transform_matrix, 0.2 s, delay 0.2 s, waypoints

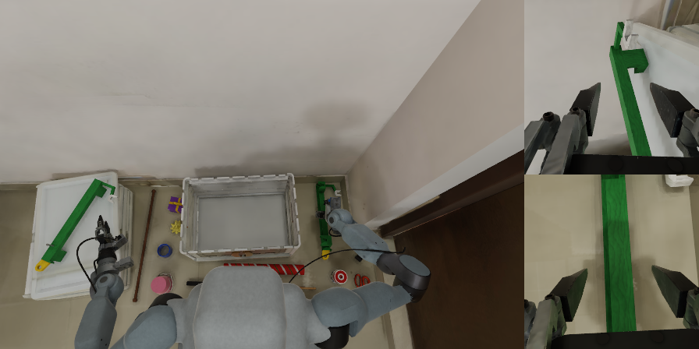R 446 -369 90, 33 -1 -94, -2 -100 0, 69. L 344 621 342, 90 37 -23, -25 -1 -97, 50. Camera 65 -25 1568, 37 -1 -93, 0 -100 2
right matrix: 0.943 -0.020 0.331 0.446 -0.019 -1.000 -0.006 -0.369 0.331 0.000 -0.944 0.090; gripper: 0.069
left matrix: 0.362 -0.249 0.898 0.344 -0.928 -0.006 0.372 0.621 -0.087 -0.968 -0.234 0.342; gripper: 0.050

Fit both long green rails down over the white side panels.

right matrix: 0.944 -0.020 0.330 0.446 -0.020 -1.000 -0.006 -0.369 0.330 -0.001 -0.944 0.089; gripper: 0.070
left matrix: 0.439 -0.136 0.888 0.330 -0.896 0.013 0.445 0.675 -0.072 -0.991 -0.116 0.324
